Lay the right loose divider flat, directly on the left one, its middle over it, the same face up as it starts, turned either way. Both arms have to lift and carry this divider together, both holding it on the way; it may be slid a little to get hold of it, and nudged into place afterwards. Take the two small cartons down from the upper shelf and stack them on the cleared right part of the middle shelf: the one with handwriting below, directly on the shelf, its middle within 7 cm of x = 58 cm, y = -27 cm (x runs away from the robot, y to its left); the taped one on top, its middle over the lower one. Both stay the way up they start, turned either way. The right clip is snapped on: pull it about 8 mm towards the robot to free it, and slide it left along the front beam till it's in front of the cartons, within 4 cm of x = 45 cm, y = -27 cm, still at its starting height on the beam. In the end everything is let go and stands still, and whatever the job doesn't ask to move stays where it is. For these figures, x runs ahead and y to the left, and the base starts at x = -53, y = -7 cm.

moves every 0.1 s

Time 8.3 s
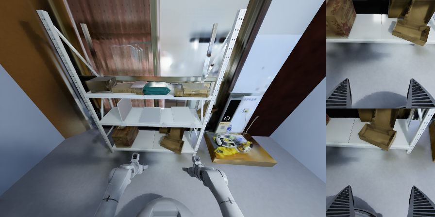C533 R557718344499588548600500501119e550610228 L450714348500586551600501498118e437610229 E500533

R498500501e500500500
R491499505501500503500e501500501
R480497510503500506500e502501502
R472494515504500509500e503501502
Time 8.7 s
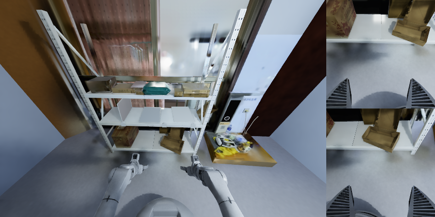C533 R551717346494586550600507501119e550610228 L450714348500586551600501498118e437610229 E500533

R466491518505500511500e503501503
R461487522506500513500e504501504
R457483524507501515500e505501504
R457479526507502516500e506501505
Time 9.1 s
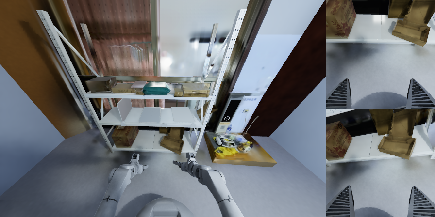C533 R534711355477579557596527501119e552610229 L450714348500586552600501498118e437610229 E500533

R459475527507503518500e506502506
R463471529507505519500e507502506
R467469530507507520500e507501506
R476468530506509520500e508501506
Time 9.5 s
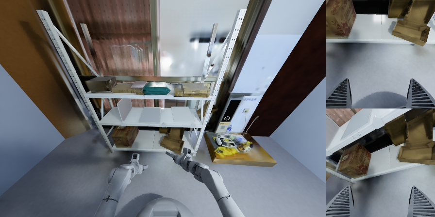C533 R517698366461563567584554497119e554611232 L450714348500586551600501498118e437610229 E500533

R485467530505510520500e508501506
R494469530505512519500e508501506
R503472530504513519500e508501506
R513476529502515518500e508501507
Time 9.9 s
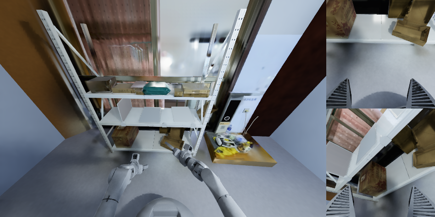C533 R514685378458547578563577488119e557611234 L450714348500586551600501498118e437610229 E500533

R521481528500516517500e508501507
R528488525499516516500e508501507
R534494523499516515500e508501507
R537499520498516514500e507500507
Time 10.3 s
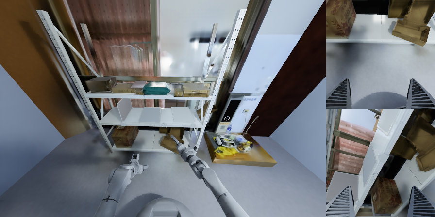C533 R523680387465539585541588476119e560611236 L450714348500586551600501498118e437610229 E500533

R540504516497516512500e507500506
R540508512496515510500e507500505
R539512509496514509500e506500505
R535513506496513508500e505500505
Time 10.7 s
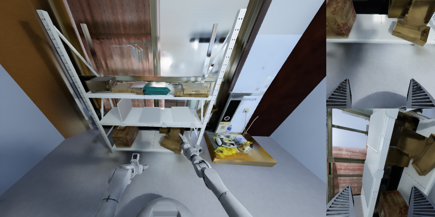C533 R541683392479539590516592464119e562611238 L450714348500586551600501498118e437610229 E500533

R531513504496511506500e504500504
R526511502496509504500e504500503
R519510500497507503500e503500502
R512506500499504502500e502500502
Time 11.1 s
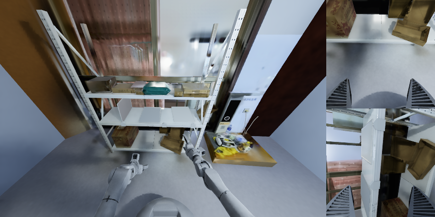C533 R549687393486542590506591458119e563611239 L450714348500586551600501498118e437610229 E500533

R506503501e501500501
R503501501
hold
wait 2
L504500502e500500501
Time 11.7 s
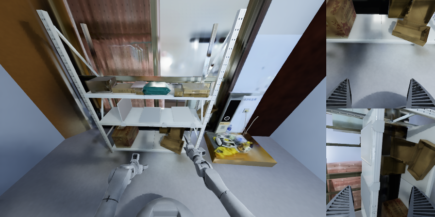C533 R550687393487542590505591458119e564611239 L450714348500586551600501498118e437610229 E500533

L515499506502501496500e501500503
L533496514504502492500e502501505
L548492521505502489500e503501508
L561486526507501485500e503501511
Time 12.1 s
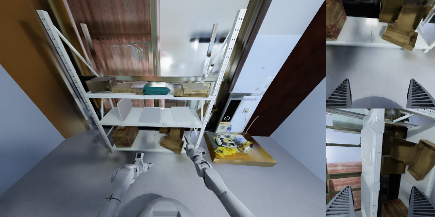C533 R550687393487542590505591458119e564611239 L465712353512582555599489495118e438610231 E500533

L568479530508501482500e504501511
L573474531509500481500e505501513
L578466533509499478500e506501515
L574461533509498477500e506501516
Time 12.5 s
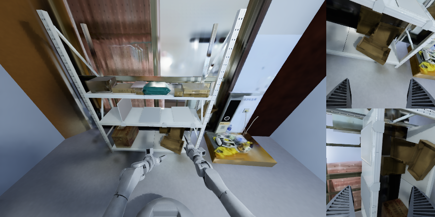C533 R551687393487542590505591458119e564611239 L496701364535569564592461493118e439611235 E500533

L570456534509496476500e506501518
L563453533507494475500e507500518
L551453532506492475500e507500518
L541454531505490475500e507500518
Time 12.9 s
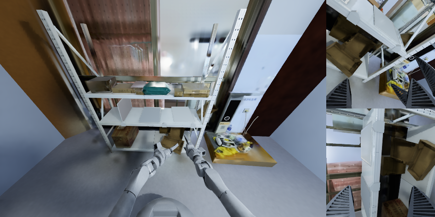C533 R551687393487542590505591458119e564611239 L521683376550547573572431495118e442611242 E500533

L528460530503488477500e507499518
L516468529500486478500e508499519
L506477528498485480500e508498518
L496487526497484482500e508498518
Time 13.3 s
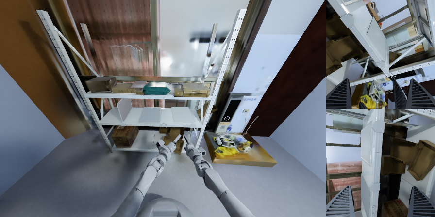C533 R551687393487542590505591458119e564611239 L528671385547532582546412508118e445610248 E500533

L489497523495484484500e507498517
L483506519494484486500e507497516
L479513515493484489500e506497515
L476518511493485491500e506497514
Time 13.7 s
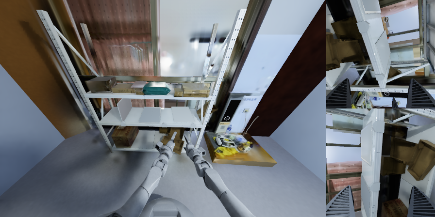C533 R551687393487542590505591458119e564611239 L524674391536532588526406523118e448609254 E500533

L475521508493486493500e505497512
L477523504493488495500e505497511
L479521502493489496500e504498510
L482518500494491497500e503498508
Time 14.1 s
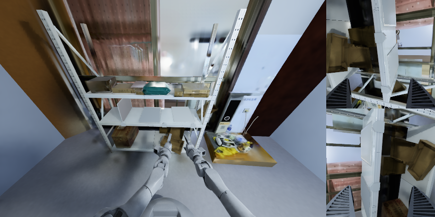C533 R551687393487542590505591458119e564611239 L514684391523539589512408538118e450608258 E500533

L485514500496494499500e503499506
L490509500498496500500e502499504
L495504501e502499503
L498500502
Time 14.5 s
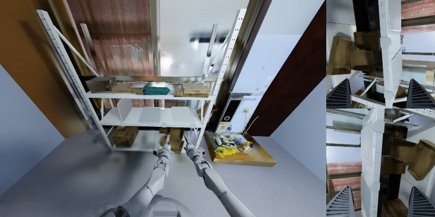C533 R551687393487542590505591458119e564611239 L511687391519542589510409541118e450608259 E500533

L498500502
L498500502
L498500502
L498500501
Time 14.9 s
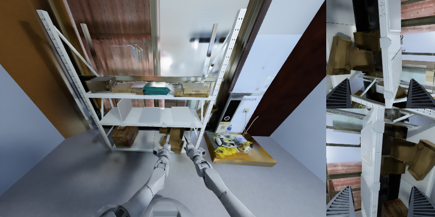C533 R551687393487542590505591458119e564611240 L511687391519542589510409541118e451608259 E500533

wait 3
B505499499
B510498499
B514497499
B518496500
B520495500
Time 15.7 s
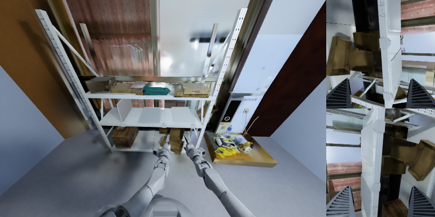C533 R554687396489542590504591458119e565611242 L514687395520542589510409541118e452608264 E500533

B521494500
B521494499
B521494499
B521494500
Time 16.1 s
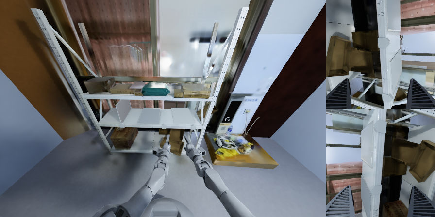C533 R550687394487542590505591458119e563611240 L510687392519542589510409541118e449608260 E500533

B521494500
B521494499
B521494499
B521494499
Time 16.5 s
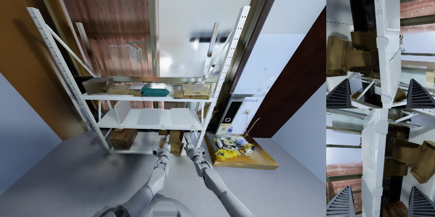C533 R552684401486542590506591458119e568608248 L513683399517542589509409541118e455605266 E500533

B521494499
B521494500
B521494500
B521493499
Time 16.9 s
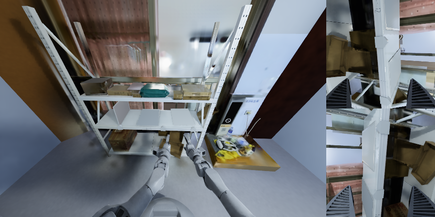C532 R554685396488542590505591458119e566609242 L514685395519542589510409541118e453606263 E500533

B521493499
B521493499
B521494499
B521494500
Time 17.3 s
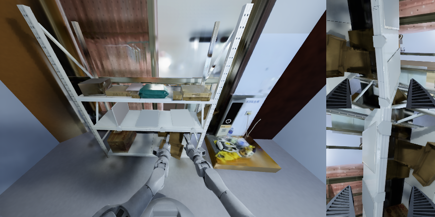C533 R552685396487542590505591458119e566609242 L512685394518542589509409541118e453606261 E500533

B521494500
B521494499
B521494499
B521494499
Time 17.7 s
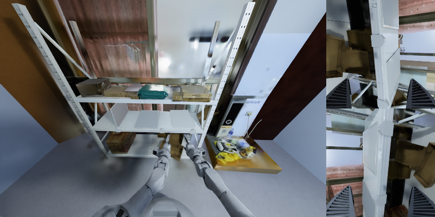C533 R555694393487542590505591458119e568618239 L515693391518542589509409541118e455615259 E500533

B521494500
B521494500
B521494499
B521494499
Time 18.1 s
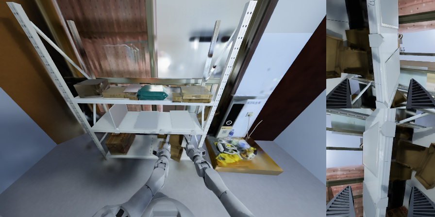C533 R558689395487542590505591458119e571613241 L518689393518542589510409541118e458610261 E500533

B521494499
B521494499
B521494499
B521494499
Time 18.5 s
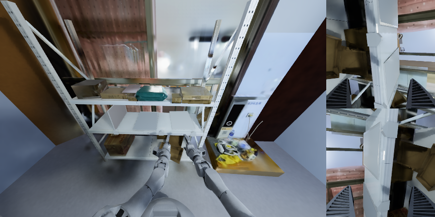C533 R552686396487542590505591458119e565610242 L513686395519542589510409541118e452607263 E500533

B521494500
B521494500
B521494500
B521494499
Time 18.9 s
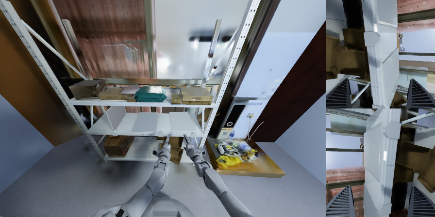C532 R553685396487542590505591458119e567609243 L514685394518542589509409541118e454606262 E500533

B521494499
B521494499
B521493499
B521493499
